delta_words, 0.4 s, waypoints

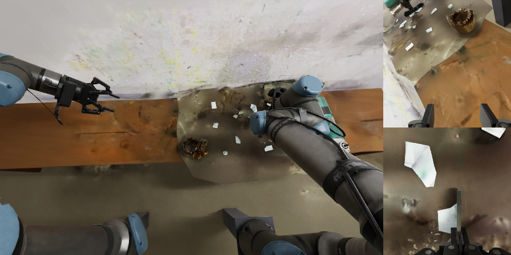R 366 714 272, 0 100 -1, 98 0 -17, 5. L -308 555 293, 73 68 -3, -43 43 -79, 55. Camera 736, 1 95 33, 100 -1 0

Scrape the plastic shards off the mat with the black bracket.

R left 26 up 1 away 5 tipaway 0 close 5 L tipaway 0 open 1
